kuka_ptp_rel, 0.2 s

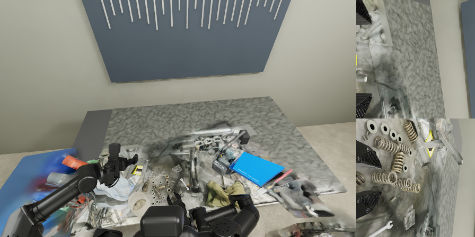R joints -54 -50 113 -137 -54 -4 -74, 330 -22 43, 84 34 -43, 40 -92 5, 37. L joints 16 107 44 -133 143 30 53, 478 228 364, 81 -10 -58, -15 -99 -3, 105. Camera -83 -59 1214, 70 -3 -71, -6 -100 -2

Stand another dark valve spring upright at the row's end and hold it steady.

R: PTP_REL {A1 -6.14, A2 -1.64, A3 -1.80, A4 -4.33, A5 -12.52, A6 7.80, A7 1.97}
R: GRIP(37.6)
